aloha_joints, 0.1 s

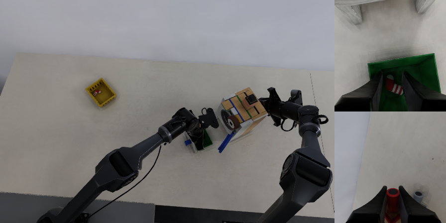R joints -24 128 -90 56 45 -4, 506 -407 81, 60 36 -71, -61 -37 -71, 17. L joints -46 151 -135 -10 60 30, 374 -156 26, 10 -33 -94, -96 -29 0, 30. Camera 71 -36 966, 39 2 -92, 6 -100 0
[-0.794, 2.638, -2.363, -0.179, 1.047, 0.522, 0.30, -0.419, 2.233, -1.570, 0.977, 0.790, -0.074, 0.17]

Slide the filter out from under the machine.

[-0.801, 2.633, -2.332, -0.184, 1.011, 0.529, 0.30, -0.419, 2.233, -1.570, 0.977, 0.790, -0.074, 0.00]
